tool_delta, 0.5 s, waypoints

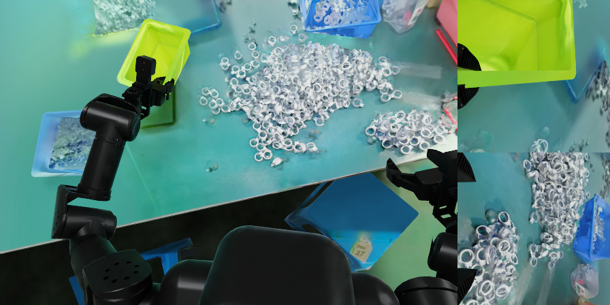R 361 793 214, -15 61 78, 98 -2 20, 94. L -331 852 519, 18 69 70, 92 13 -36, 12. Camera 909, -13 95 29, 99 14 0

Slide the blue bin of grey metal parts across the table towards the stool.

L502500491500499499539
